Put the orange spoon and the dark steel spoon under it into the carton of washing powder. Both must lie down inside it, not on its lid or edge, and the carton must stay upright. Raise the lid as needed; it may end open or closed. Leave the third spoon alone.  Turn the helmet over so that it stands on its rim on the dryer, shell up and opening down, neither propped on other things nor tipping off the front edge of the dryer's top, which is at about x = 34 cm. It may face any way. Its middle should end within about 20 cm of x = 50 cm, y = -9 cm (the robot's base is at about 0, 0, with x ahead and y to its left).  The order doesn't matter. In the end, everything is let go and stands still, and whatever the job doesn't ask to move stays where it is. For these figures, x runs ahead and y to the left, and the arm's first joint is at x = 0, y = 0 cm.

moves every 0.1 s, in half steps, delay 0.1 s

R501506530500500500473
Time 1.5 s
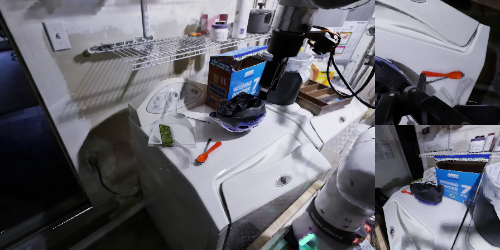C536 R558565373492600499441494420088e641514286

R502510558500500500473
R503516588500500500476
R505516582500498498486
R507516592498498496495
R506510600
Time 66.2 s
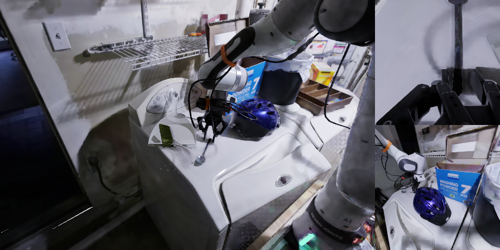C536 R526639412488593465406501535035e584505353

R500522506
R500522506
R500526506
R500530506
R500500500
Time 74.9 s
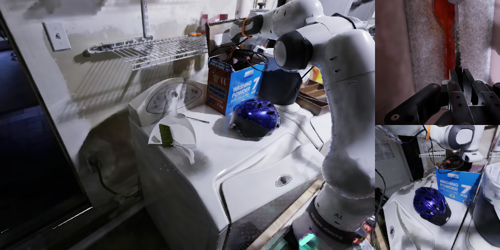C536 R576611508493600503443493582013e589531387

R492514506500504490490
R492508506500504492514
R492502506502504492513
R492498506502504492513
R492496506502504492500
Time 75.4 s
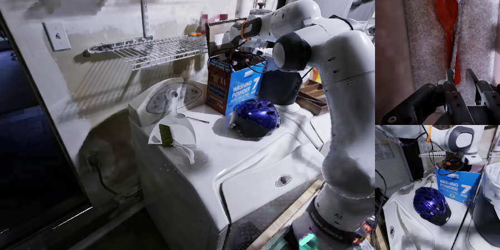C536 R576613508494600503443494582024e589532388

R492496504502504492500
R492496504502502492500
R492496504502502492500
R492496504500502492500
R492496502500502492500
R492496502500502492500
R492496502500502492500
R492496502500502492500
R492496502500502492500
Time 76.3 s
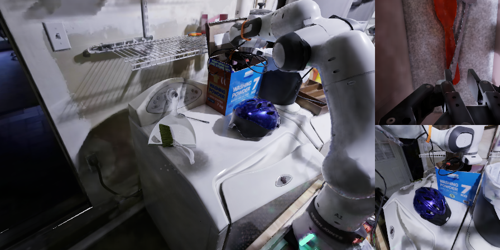C536 R576613509494600503443494582026e588532388

R492496502500504492500
R494496504500502494500
R498496504
R504496506
R506496506
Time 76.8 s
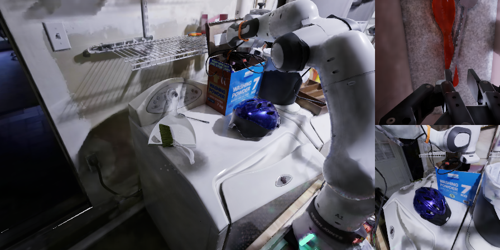C536 R574613508496600503443495582026e587532387

R506498506
R504498506
R504498506
R504498506
R504498506
R502498506
R502498506
hold
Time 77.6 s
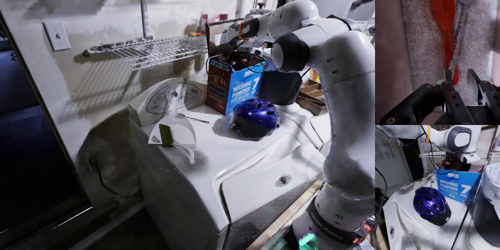C536 R574613509497600504443495582026e587532387

hold
hold
R500474500502496500500
R500450500504492502500
R500426496504488504500
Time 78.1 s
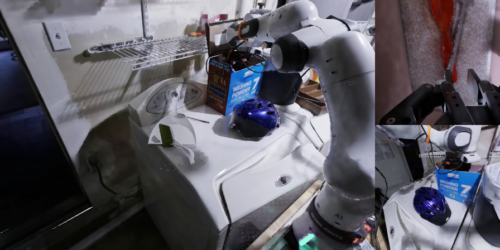C536 R574612510497600505443495582026e587532387

R502410490504486506500
R507388482506486508500
R513376476508490510500
R511362476512492512500
R509354476513492514500
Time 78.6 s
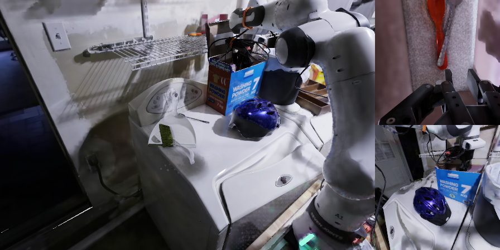C536 R575595511495599510441489580026e589527384

R505352472513492516500
R501354468513492516500
R494360452511492516540
R488364438509492514540
R483368421507492514540
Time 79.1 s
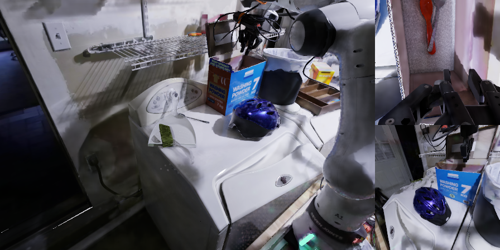C536 R576567508489597520442477578034e593518376

R479372411506492512531
R483416425502492510522
R488460444500494506513
R495496464498496504500
R497516476
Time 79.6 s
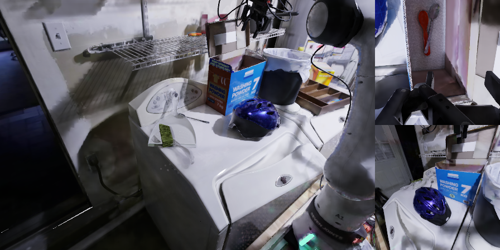C536 R574546499484596524441471575070e595510367

R497518482
R495512484
R495506484
R495504486
R495504486
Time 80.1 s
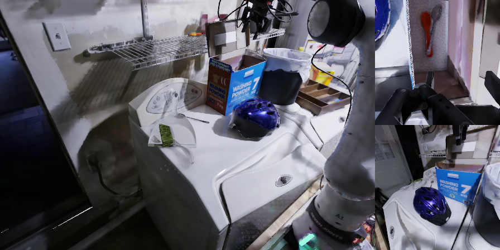C536 R574547498484596523441472576070e596510366

R495504486
R495504486
R495504486
R495502486
R496500490
R498500494
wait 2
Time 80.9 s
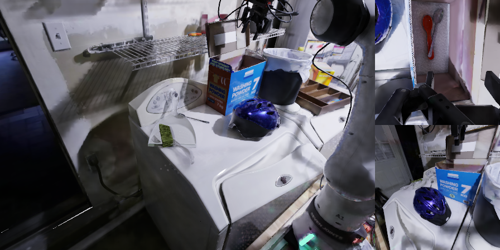C536 R574548496483596522441472576070e596509365

hold
hold
hold
hold
hold
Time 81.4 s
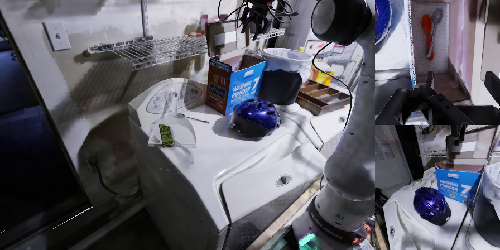C536 R573548497483596522441472576070e596508365

hold
hold
hold
hold
hold
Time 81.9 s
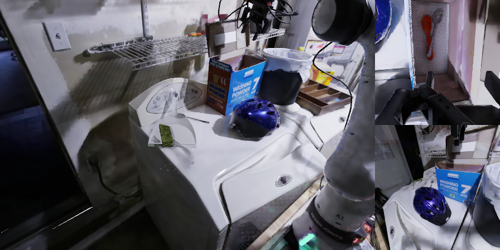C536 R573548496482596523440471575070e596508364

hold
hold
hold
hold
hold
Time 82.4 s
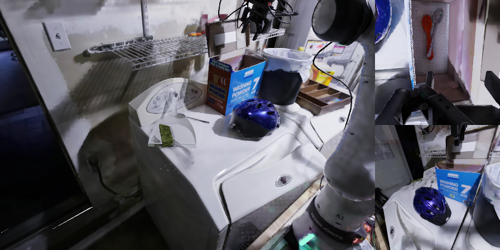C536 R573548496482596523440471575070e596508364

hold
hold
hold
hold
hold
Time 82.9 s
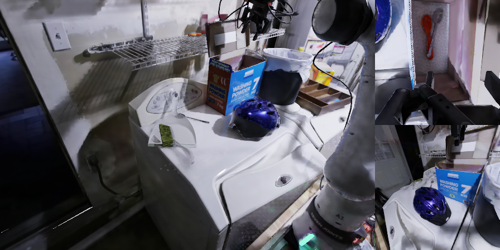C536 R573548496482596523440471575070e596508364

done
